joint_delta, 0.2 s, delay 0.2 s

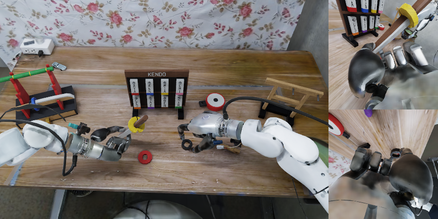R joints -62 -57 -8 -120 -28 20 34, 417 -110 125, -17 49 -85, -87 -48 -10, 33, tips 30 -138 246, 29 -183 246, 29 -143 144, 51 -138 138, 63 -148 117. L joints 31 73 53 -111 168 15 46, 469 101 117, 78 -62 -13, -60 -65 -47, 11, tips -39 158 225, -39 180 226, -14 157 133, 6 160 130, 24 168 117. Camera 32 -28 877, 57 0 -82, -1 -100 0

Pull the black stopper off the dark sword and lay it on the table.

R519502450567449523486483t500500500i500500500l500500500 L500500500500500500500489t500500500i500499500
